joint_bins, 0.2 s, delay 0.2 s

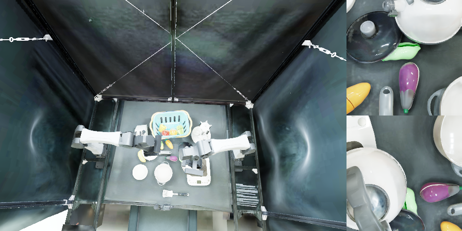R joints 8 99 106 -85 -5 -72, -38 -125 221, -12 19 -97, 12 98 18, 56. L joints 1 86 77 -42 1 0, -11 85 184, -3 -63 -77, -100 4 1, 47. Camera -268 -30 1331, 39 1 -92, 2 -100 0

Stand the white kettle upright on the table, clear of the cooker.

134 124 122 130 135 116 192 129 148 138 127 130 130 162
